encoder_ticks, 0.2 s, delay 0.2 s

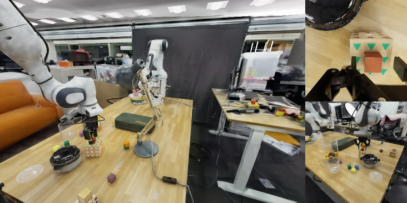R joints 23 30 -13 -125 17 154 49, 546 82 89, 0 1 -100, 81 59 0, 62. Camera 200 -494 515, 82 47 -32, 50 -86 2
2313,2393,1896,624,2237,3804,2605,62

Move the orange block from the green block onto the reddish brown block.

2312,2303,1845,598,2166,3753,2582,63
